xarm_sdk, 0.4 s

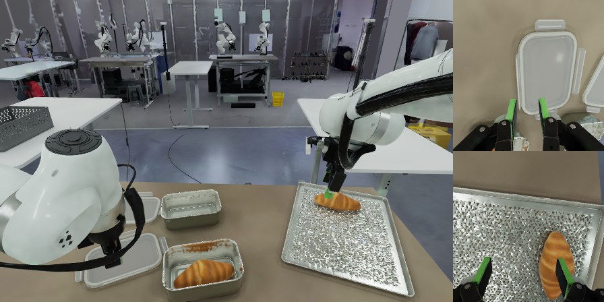R 608 -347 105, 7 20 -98, 96 -27 2, 83. L 347 214 110, 30 14 -95, 85 41 32, 28. Camera -80 -44 573, 90 1 -44, 1 -100 -1
right.set_servo_cartesian([607.5, -347.1, 105.4, 179.1, -12.0, 74.5])
right.set_gripper_position(850)
left.set_servo_cartesian([346.7, 213.7, 109.7, 161.0, 0.3, 115.6])
left.set_gripper_position(286)

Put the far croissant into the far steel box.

right.set_servo_cartesian([629.9, -378.9, 102.8, 179.5, -13.3, 72.5])
left.set_servo_cartesian([346.6, 213.6, 109.5, 161.1, 0.3, 115.5])
left.set_gripper_position(294)
